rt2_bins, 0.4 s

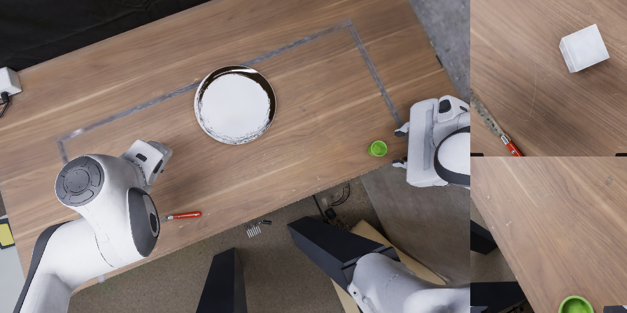R 338 -385 170, 9 31 -94, 82 -56 -10, 67. L 491 227 181, -1 -1 -100, 59 -81 0, 78. Camera 401 38 817, 12 -5 -99, -38 -92 0

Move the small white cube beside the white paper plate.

0 130 102 102 138 116 170 27 159 125 105 129 128 155 1
